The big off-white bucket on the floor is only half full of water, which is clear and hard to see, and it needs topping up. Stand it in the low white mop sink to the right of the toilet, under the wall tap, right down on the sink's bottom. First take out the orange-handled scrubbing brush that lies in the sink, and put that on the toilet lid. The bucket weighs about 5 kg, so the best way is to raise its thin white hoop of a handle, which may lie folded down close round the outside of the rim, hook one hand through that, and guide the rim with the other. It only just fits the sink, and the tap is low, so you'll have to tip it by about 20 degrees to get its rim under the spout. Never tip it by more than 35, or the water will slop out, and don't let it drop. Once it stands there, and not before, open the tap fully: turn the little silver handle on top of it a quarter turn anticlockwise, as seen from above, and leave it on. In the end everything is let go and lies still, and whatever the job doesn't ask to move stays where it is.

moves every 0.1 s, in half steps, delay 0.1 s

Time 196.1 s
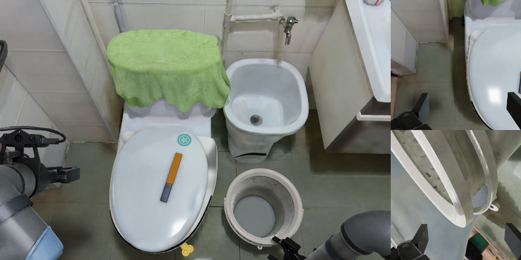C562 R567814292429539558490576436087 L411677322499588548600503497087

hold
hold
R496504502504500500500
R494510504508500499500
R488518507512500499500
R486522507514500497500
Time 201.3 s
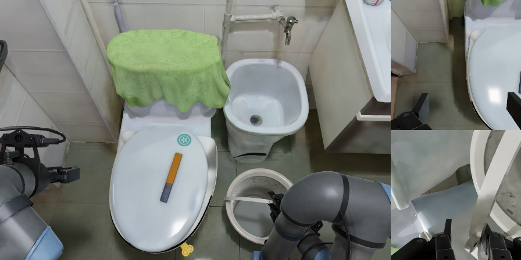C562 R567779333471551581491583445034 L411677322499588548600503497087

R507496551498508494500
R506502536
R502506524
R501508508
R500510502
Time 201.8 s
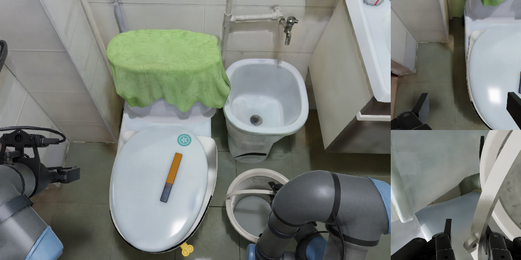C562 R568779341475552582491583445034 L411677322499588548600503497087

R500508498
R500504500
hold
hold
R500502500500500500466
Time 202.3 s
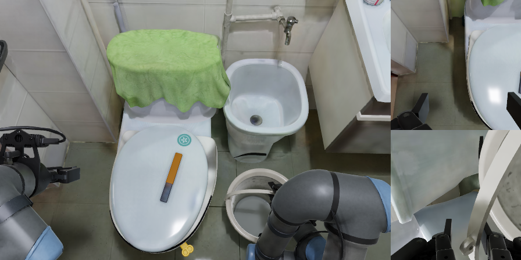C562 R568780341475552582491583445034 L411677322499588548600503497087

R500500500500500500466
R500500500500500500466
R500498500502500500479
R500498500502500500479
R500498500502500500479
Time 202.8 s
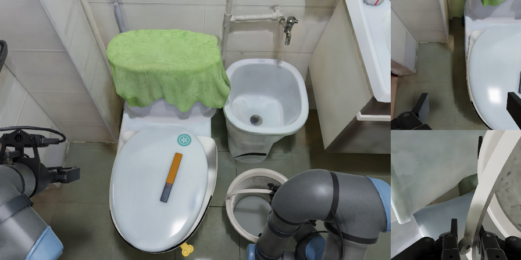C562 R568781340475552582491583445021 L411677322499588548600503497087

hold
hold
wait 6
R500494500 L500500500500500500460
R500490500 L500500500500500500460
R500486500 L500500500500500500460
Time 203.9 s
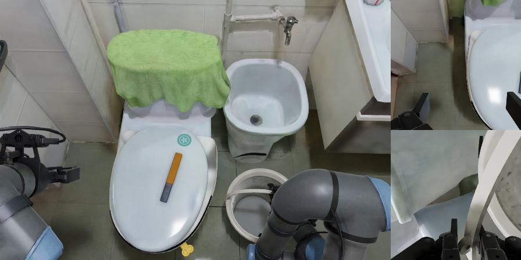C562 R568781340475552582491583444021 L411677322499588548600503497069

R500480502 L500500500500500500476
R500474502 L500500500500500500492
R500472502
R498470502
R498468502
